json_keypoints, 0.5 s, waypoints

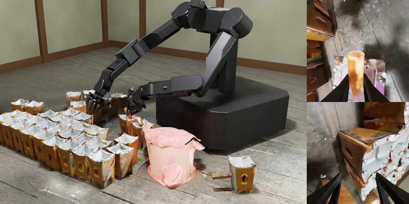R 584 -327 157, 57 1 -82, 80 24 55, 56. L 425 -166 151, 33 -45 -83, -94 -5 -34, 22. Camera 1383 1485 916, -53 -78 -34, -83 56 0
{"right": {"points": [515.6, -327.2, 255.2, 553.8, -335.7, 135.6, 614.2, -317.5, 177.7]}, "left": {"points": [385.3, -111.2, 250.6, 405.1, -166.9, 144.0, 444.6, -164.6, 158.5]}}

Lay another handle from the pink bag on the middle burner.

{"right": {"points": [520.6, -328.6, 246.8, 559.7, -337.1, 127.4, 620.1, -318.8, 170.4]}, "left": {"points": [384.7, -110.0, 248.7, 397.3, -166.6, 139.8, 451.1, -163.4, 159.5]}}
